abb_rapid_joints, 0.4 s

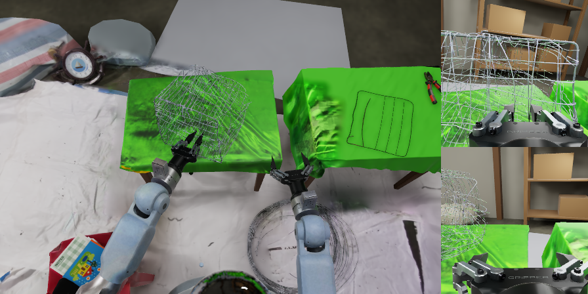R joints -73 82 33 114 8 -24 -7, 546 -215 131, 96 14 -25, 14 -99 -1, 103. L joints 52 -62 -10 -108 -41 27 -6, 602 93 173, 87 -43 -26, -40 -90 17, 26. Camera 64 11 1231, 42 1 -91, 0 -100 0
T_ROB_R: MoveAbsJ [-73.3,81.6,32.5,114.5,8.2,-23.8,-7.0], vmax, fine, tool0;
T_ROB_R: g_MoveTo 103.4;
T_ROB_L: MoveAbsJ [51.7,-62.0,-10.1,-108.3,-41.2,27.3,-6.0], vmax, fine, tool0;
T_ROB_L: g_MoveTo 25.8;

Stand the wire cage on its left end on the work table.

T_ROB_L: MoveAbsJ [52.9,-69.4,-17.1,-108.0,-54.7,25.8,-8.2], vmax, fine, tool0;
T_ROB_L: g_MoveTo 0.0;
